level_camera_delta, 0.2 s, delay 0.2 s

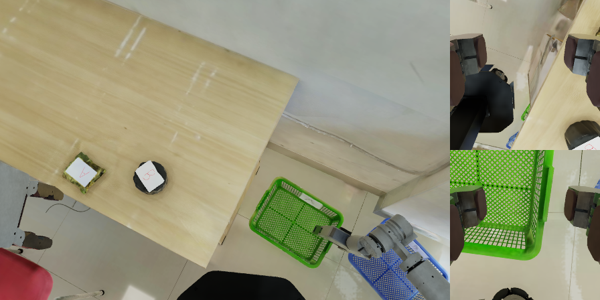R 344 1537 119, -4 99 13, 85 10 -51, 101. L -480 921 121, 0 100 0, 14 0 99, 102. Camera 1712, -4 95 30, 100 4 0

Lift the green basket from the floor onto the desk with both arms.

R504524489500507499500 L500500500
